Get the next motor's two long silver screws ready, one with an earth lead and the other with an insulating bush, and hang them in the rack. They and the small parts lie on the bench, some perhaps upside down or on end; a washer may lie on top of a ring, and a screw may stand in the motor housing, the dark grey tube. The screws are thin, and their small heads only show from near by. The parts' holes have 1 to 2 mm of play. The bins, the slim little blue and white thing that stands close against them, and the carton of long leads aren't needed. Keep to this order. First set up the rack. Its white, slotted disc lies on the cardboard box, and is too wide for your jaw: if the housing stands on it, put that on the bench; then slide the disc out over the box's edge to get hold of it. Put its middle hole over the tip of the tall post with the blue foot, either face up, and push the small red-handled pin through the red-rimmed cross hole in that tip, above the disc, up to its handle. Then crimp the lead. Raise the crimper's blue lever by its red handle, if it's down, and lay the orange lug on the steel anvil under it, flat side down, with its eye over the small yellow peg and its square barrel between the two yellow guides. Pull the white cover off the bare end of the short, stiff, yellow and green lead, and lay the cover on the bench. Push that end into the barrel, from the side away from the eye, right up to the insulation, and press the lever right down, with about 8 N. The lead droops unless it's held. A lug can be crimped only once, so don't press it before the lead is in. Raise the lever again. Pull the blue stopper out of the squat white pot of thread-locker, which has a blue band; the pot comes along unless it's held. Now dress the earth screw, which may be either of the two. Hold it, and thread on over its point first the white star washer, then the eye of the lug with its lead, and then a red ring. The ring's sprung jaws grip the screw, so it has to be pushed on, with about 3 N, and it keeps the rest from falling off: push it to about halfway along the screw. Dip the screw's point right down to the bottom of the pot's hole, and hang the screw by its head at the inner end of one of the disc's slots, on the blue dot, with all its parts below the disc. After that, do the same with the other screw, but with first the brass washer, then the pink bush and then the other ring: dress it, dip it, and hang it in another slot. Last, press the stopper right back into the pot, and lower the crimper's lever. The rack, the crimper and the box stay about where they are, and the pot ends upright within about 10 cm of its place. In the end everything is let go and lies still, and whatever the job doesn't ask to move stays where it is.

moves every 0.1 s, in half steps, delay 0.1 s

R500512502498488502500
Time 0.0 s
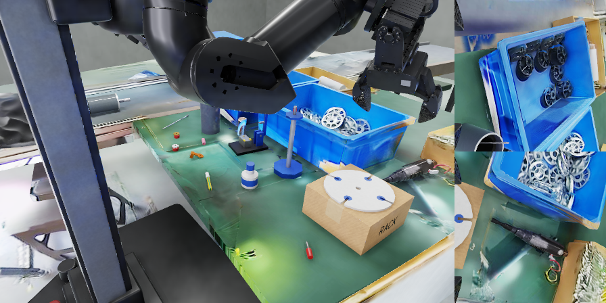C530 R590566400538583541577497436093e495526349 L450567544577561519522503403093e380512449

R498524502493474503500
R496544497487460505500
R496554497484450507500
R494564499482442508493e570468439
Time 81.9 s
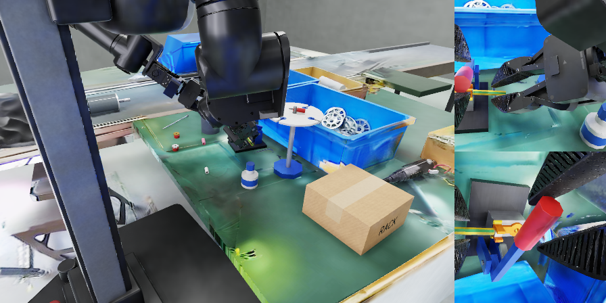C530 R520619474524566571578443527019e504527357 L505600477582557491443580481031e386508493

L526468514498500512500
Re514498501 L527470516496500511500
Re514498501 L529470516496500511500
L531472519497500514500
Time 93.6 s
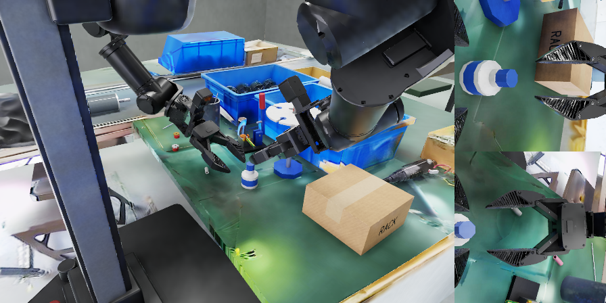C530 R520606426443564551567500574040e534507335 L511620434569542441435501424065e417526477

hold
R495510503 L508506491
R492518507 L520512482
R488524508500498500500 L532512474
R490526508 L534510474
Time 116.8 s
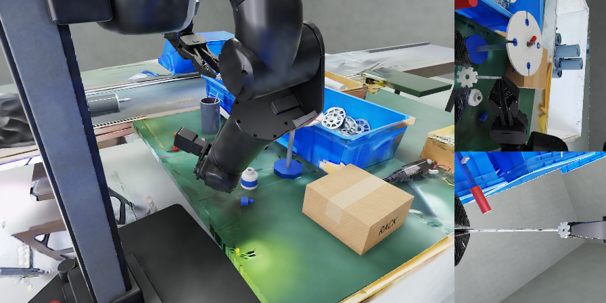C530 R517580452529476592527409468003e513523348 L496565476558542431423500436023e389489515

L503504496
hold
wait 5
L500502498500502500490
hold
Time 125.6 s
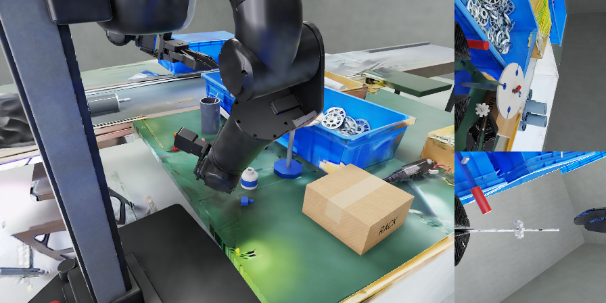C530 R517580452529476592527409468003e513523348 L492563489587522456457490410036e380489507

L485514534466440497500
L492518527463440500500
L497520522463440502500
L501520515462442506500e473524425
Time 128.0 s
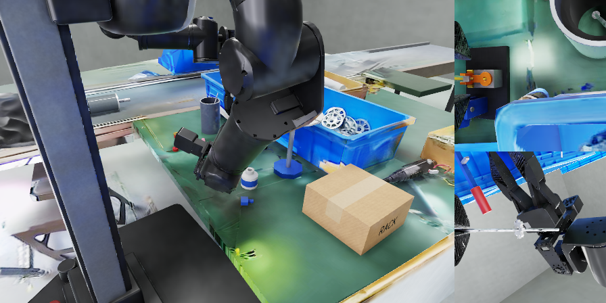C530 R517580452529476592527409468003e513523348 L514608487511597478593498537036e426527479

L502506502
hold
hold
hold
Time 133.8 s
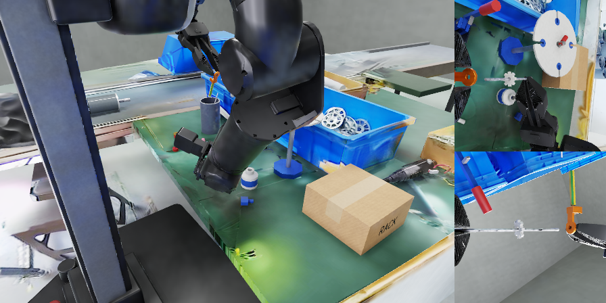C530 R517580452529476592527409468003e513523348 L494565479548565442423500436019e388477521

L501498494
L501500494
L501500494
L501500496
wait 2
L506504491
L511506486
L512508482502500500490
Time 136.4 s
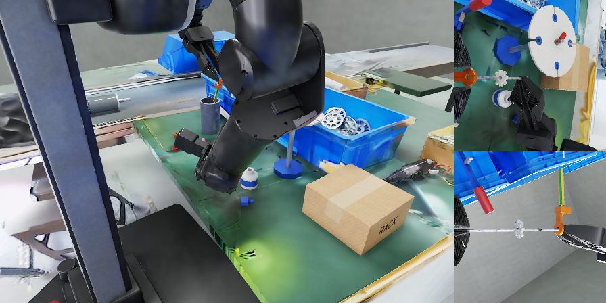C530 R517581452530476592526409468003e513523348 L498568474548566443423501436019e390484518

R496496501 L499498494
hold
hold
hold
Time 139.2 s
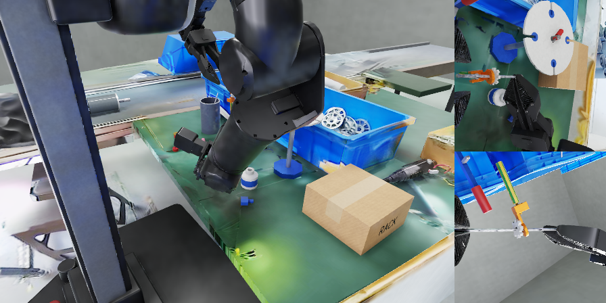C530 R517580452529476592527409468003e514523348 L498568472548567443423501436030e391486518

L429496528532518515500
L430516504535526518500
L429538499539528518500
L438552491533524517500
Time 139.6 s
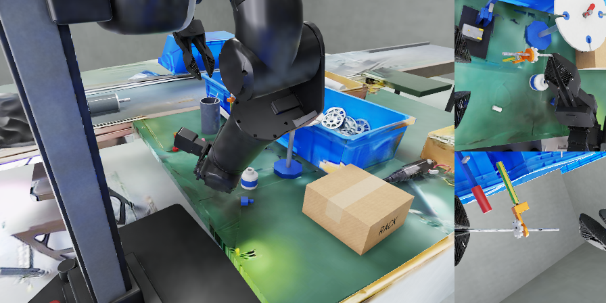C530 R517580452529476592527409468003e514523348 L484569479533583455415506448030e389475522

L446556485528520514500
L452564486526518514500
L450568483523518515500e502564470
L452576484522518513505
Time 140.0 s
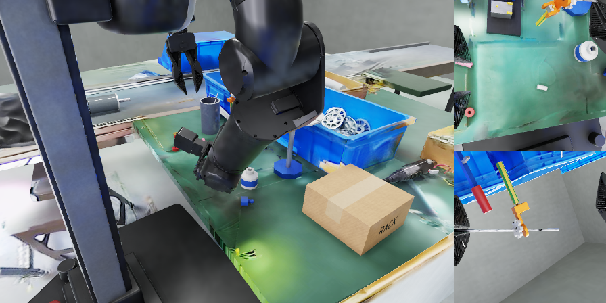C530 R517580452529476592527409468003e514523348 L474582479518594472407507463030e389483519

L450586487524516513505
L447598489523516515500
L452602486521516515500
L457596489518514514500
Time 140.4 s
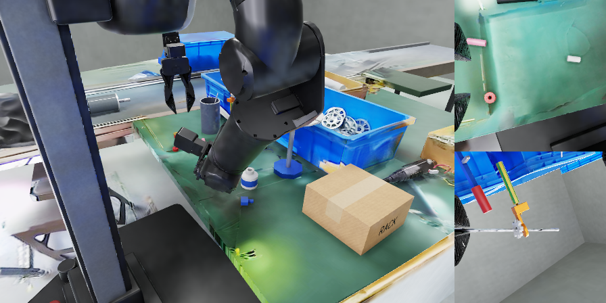C530 R517580452529476592527409468003e514523348 L465599479507599489403505475034e391495512

L465588491514510511500
L476568497511508506500
L480554496509506506500e504530470
L490528498505504503500e500518480
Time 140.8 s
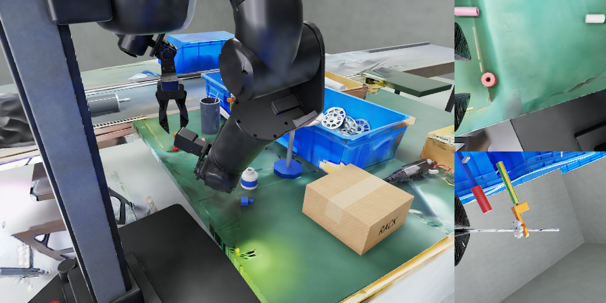C530 R517580452529476592527409468003e514523348 L459615478501600499402500482034e394504506

L495510495
hold
hold
L501518494
L504538489
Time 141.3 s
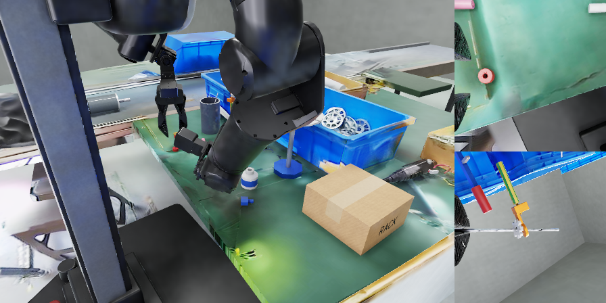C530 R517580452529476592527409468003e514523348 L458618477500600500401500483034e395506503

L502548488
L502548492
L499536496
L498522498
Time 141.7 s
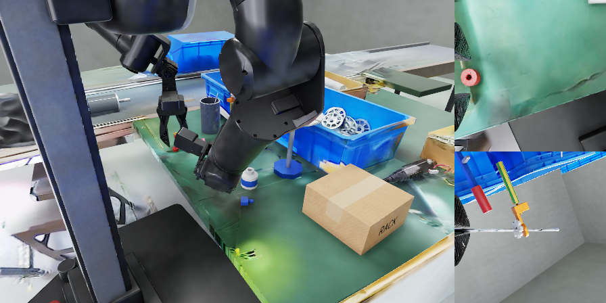C530 R517580452529476592527409468003e514523348 L459625476500600500401500483034e397510500

L500510500
hold
L500500498500500500466
L500500498500500500466
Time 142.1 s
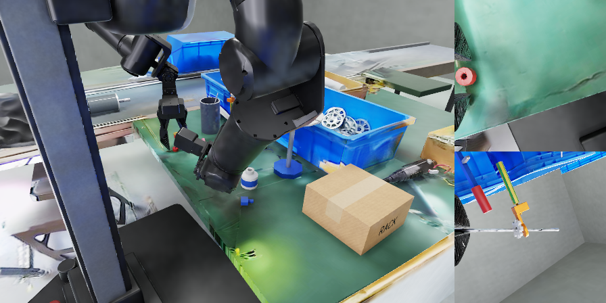C530 R517580452529476592527409468003e514523348 L459628476500600500401500483030e398511499

L500500498500500500475
L500500500500500500482
L500500500500500500482
L500500500500500500482
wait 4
L504480501496498497490
L508462502493496496490
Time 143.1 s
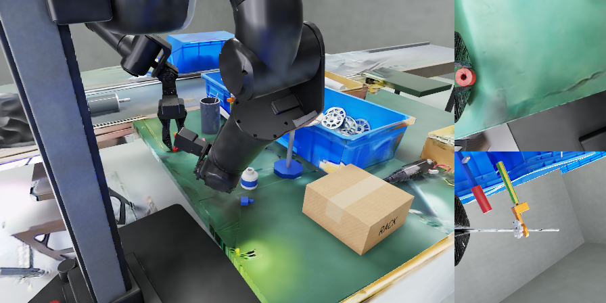C530 R517580452529476592527409468003e514523348 L459628475500600500401500483019e397510500

L519444508484492490490
L529434508476490489490
L539424516471486484490
L547418518467484481490
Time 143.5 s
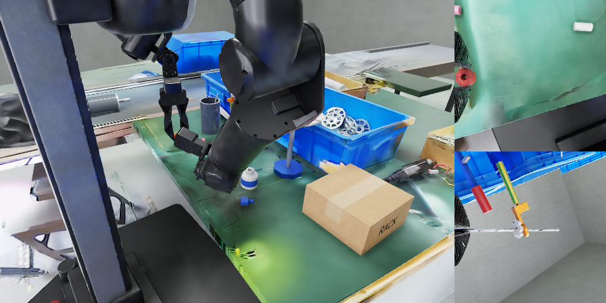C530 R517580452529476592527409468003e514523348 L463617474506599484403503477019e393503506

L546412522465482480490
L548410522461480480490
L552404525459480479490
L553400530457478479490
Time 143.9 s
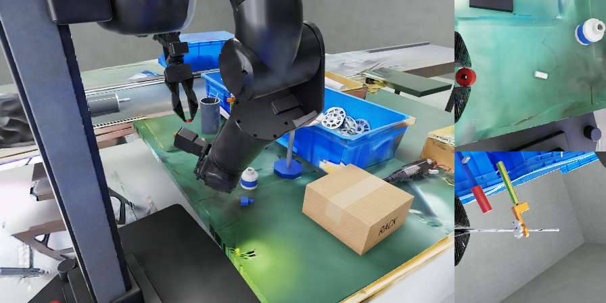C530 R517580452529476592527409468003e514523348 L473598474524588458408507462019e389491514

L555396530456478476490e485462511
L555396530454476478490e485480501
L550404525455476478490
L546412524461480480490
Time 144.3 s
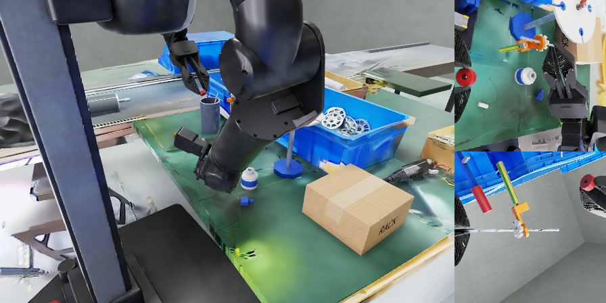C530 R517580452529476592527409468003e514523348 L485576477545563437417505445020e387484516

L534438511470486486490
L534458503478488489490
L526480491485494495490
L521496486493498496490
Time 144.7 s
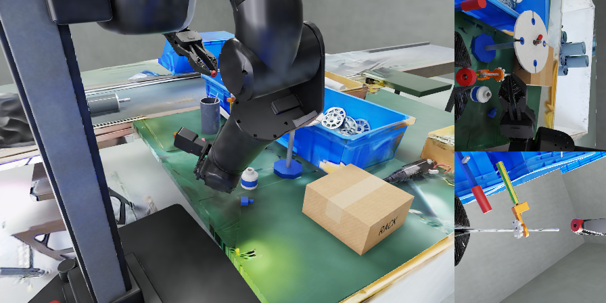C530 R517580452529476592527409468003e514523348 L493564479557544431423501437020e386486515

L512502490
L503502495
hold
hold
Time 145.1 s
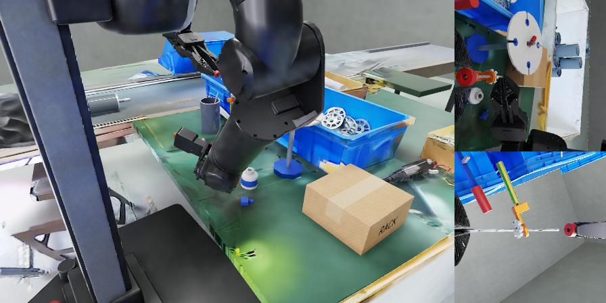C530 R517580452529476592527409468003e514523348 L495564477558542430423500436020e387488514

hold
L505504495
L508508491
L511508488
L511510488
L508506491
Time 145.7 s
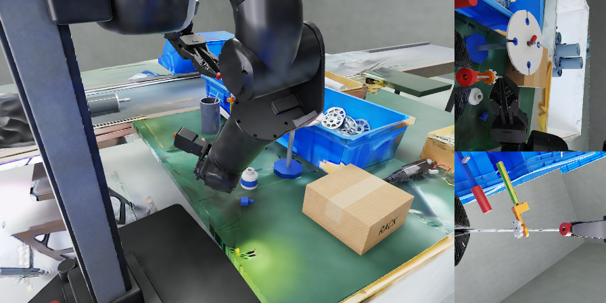C530 R517580452529476592527409468003e514523348 L496565476558542430423500436020e387490513

L503502496
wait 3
L500502500
L502502498
L503502496
L503502496
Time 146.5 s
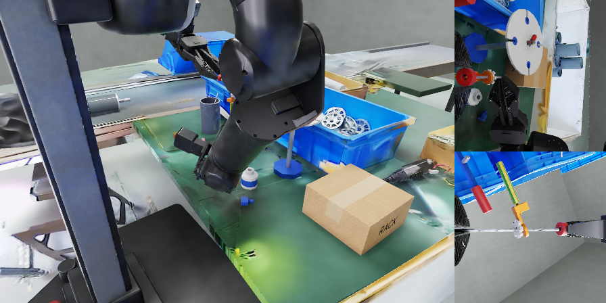C530 R517580452529476592527409468003e514523348 L497566475558542430423500436020e388492512

L503502495
L505502495
L506504493
L508504491
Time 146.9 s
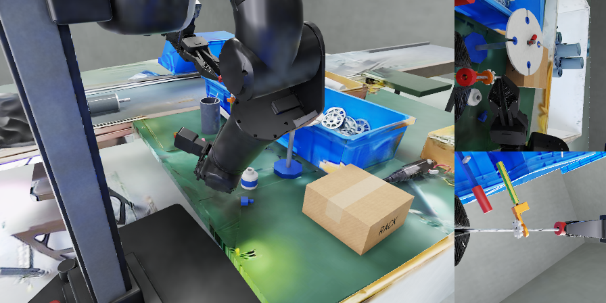C530 R517580452529476592527409468003e514523348 L498567474558542430423500436020e388493512

L504502493
hold
hold
hold
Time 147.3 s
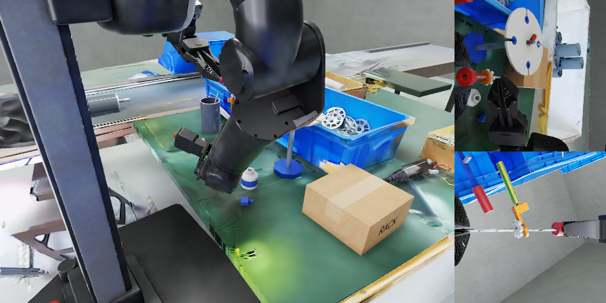C530 R517580452529476592527409468003e514523348 L499567473558542430423500436020e389494512

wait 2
L503504495
L508506489
L516512481
L521514476
L527516471
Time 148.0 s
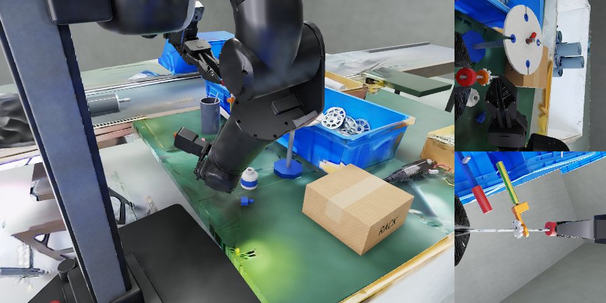C530 R517580452529476592527409468003e514523348 L500569470558542430423500436020e390496510

L529518469
L529518469
L527518469
L524516472
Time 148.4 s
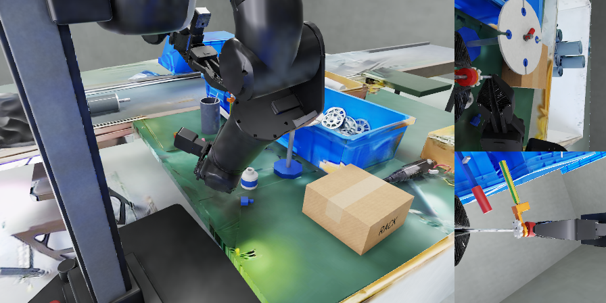C530 R517580452529476592527409468003e514523348 L506572464558542430423500436020e393502507

L521514478
L513508488
L505502497
L502500500500500500515
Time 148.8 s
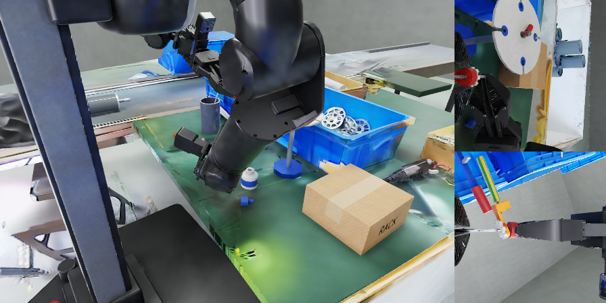C530 R517580452529476592527409468003e514523348 L509574460558542430423500436020e395505505

L502500502500500500515
L500500502500500500513
L500502500500500500506
hold
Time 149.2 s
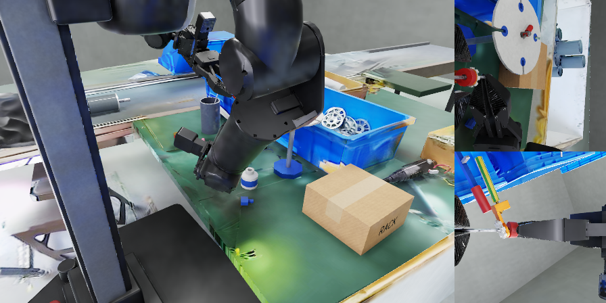C530 R517580452529476592527409468003e514523348 L509574461558542430423500436032e395505505

hold
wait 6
R500498498495500497498 L481486523
R499494494489500492498 L462472545
R501486488481502484498 L444464572504500501500
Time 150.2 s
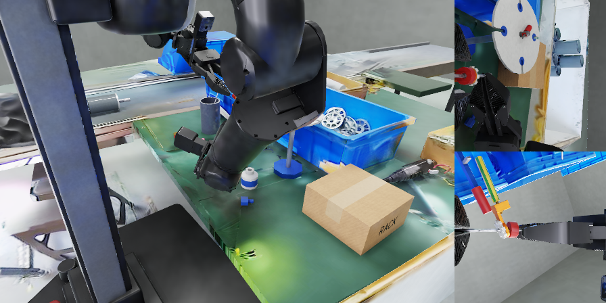C530 R517580452529478593525408470003e514522346 L507573463558541430423500436033e394503506

R499484485474502478498 L438458579506502501500
R498478479467500473498 L450468571516510501500
R497478477461500469498 L465478558525516499500
R497478475459500469498 L482488547535526497500e501468523
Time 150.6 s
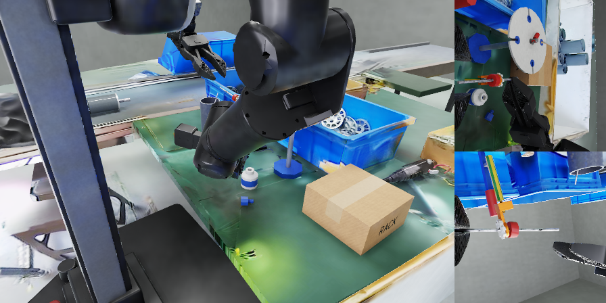C530 R517578449527493596506401491003e518516336 L496566476555547431420504440033e389491514

R493480476459500469498 L492496547546534497500e510480520
R495486476463500470498 L504498550550536494500
R496490479467500473498 L503502552555540493500
R500492482469500473498e506484481 L501510551557542493495
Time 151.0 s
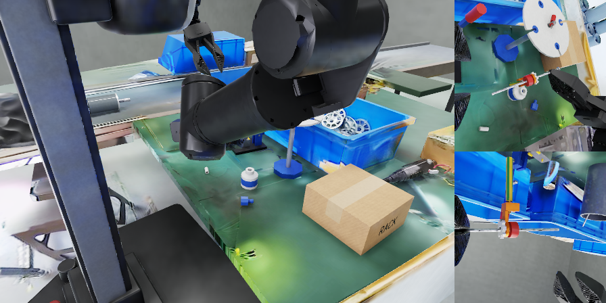C530 R517575444528515595483404520003e522510327 L494567486539568438409522466033e391486518

R499494484470500475498e505486485 L502514549557542493495
R502498482470500477498 L500518547556542495495
R502498482472500478498 L501518543554542495500
R505494485474500476498 L504522542554544495500
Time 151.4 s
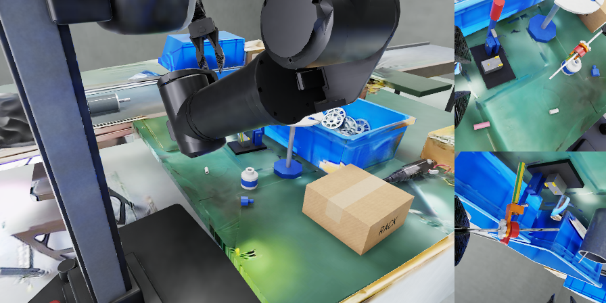C530 R516575441531529590468413539003e524508325 L493571496527587458405530501029e395486520

R503498484472500476498 L501524543554544495500
R503500484470500475498 L502528541552542495500
R503498484471500473498 L500532541552542495500
R506500483467500471498 L499536535550540496500
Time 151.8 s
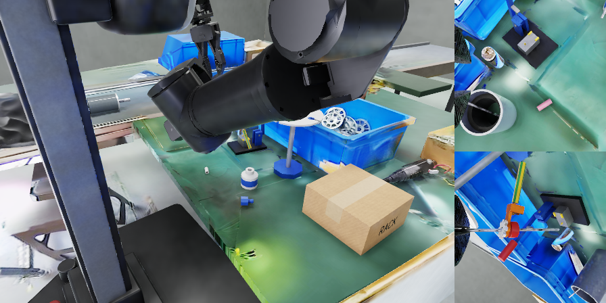C530 R517575437538543582453433558003e525506325 L493578508522597493414522547028e398488521

R508502481464500468498 L498538530546536497500
R510502482460500465498 L499536524539532498500
R508506481458502465498 L498534520533528497500
R505506485464502466498e488518516 L499528512523520497500
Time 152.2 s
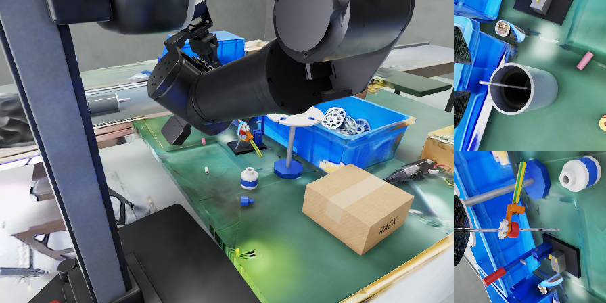C530 R517578432548554569441462571003e526506325 L492584516524595518428506569028e399491520

R502508488468500469498e484522517 L495524505516514499500
R502512488472500478498 L496514501508508502500
R499508494481500484498 L497506495
R502502498492502490498
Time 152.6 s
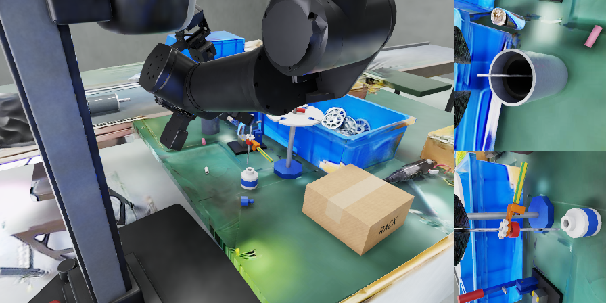C530 R518580428561558554436497577003e524510329 L492588518528592528436496577028e399492519

hold
hold
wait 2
R502506502
R502512502
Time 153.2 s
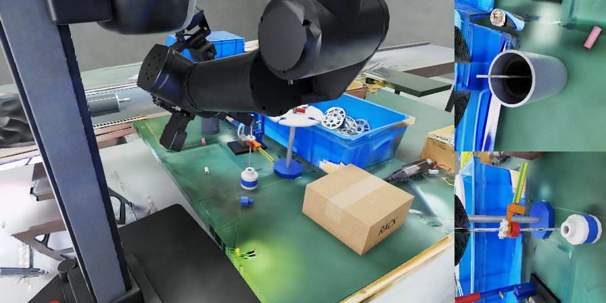C530 R518581428563557552436500577003e523511330 L492588518528592527436496577028e399493519

R500520502
R498524500
R498530498
R498532498
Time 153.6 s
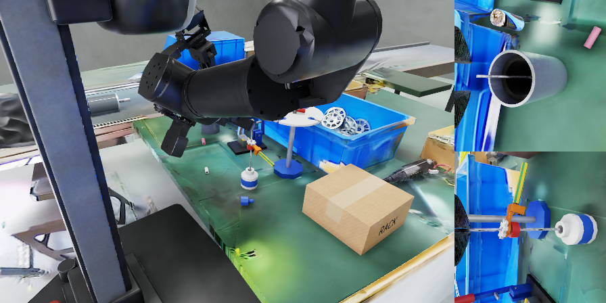C530 R519584428564557552436500577003e523512331 L492588518528592527436496577028e399493519

R498530498
R498528500
R498522500
R498516498
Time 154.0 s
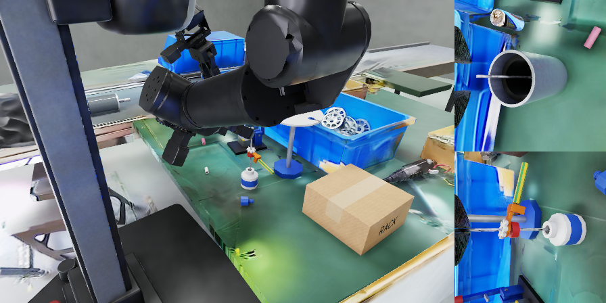C530 R519590428564557552436500577003e521514333 L492588518528592527436496577028e399493519

R498508498
R498504500
R498504498
R496504497
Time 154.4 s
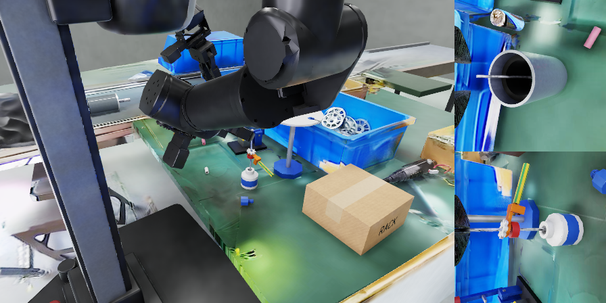C530 R519591428564556552436500577003e520514333 L492588518528592527436496577028e399493519

R496504497
R496504497
R498502498
R498502498
R498502498
R498502498
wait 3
R498486498
R498470498
R502454500
R505446505
R507446508
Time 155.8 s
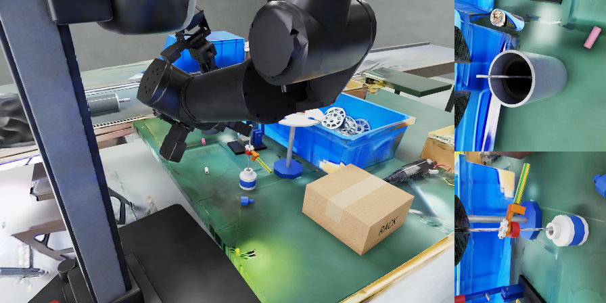C530 R518586427563558552436500577003e522513331 L492588518528592527436496577028e399493519

R507450508
R515462499
R520474492
R536494477502498498498
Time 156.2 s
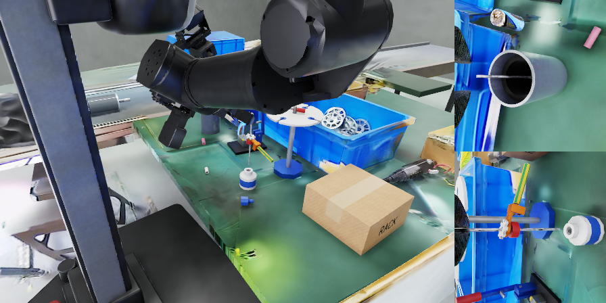C530 R518579427563558552436500577003e524511330 L492588518528592527436496577028e399493519

R548508467
R569524451
R579530447502498498498
R576516469501494496498
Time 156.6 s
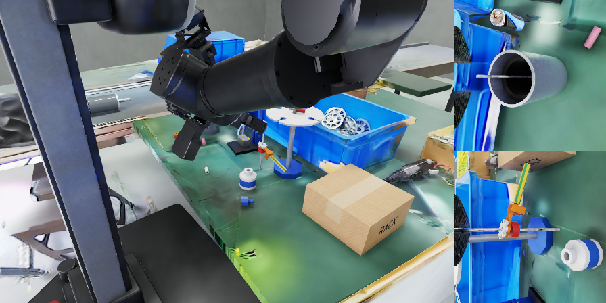C530 R525582421561558553435498576003e528504324 L492588518528592527436496577028e399493519

R565502493499490496498
R527476536503490496498
R498460559501494496498
R479456569
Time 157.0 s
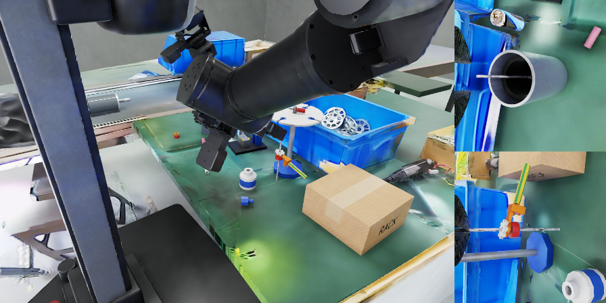C530 R535584418558559556430501572003e533498322 L492588518528592527436496577028e399493519

R483462562505498497498
R495478542e496514511
R506486532
R509490516
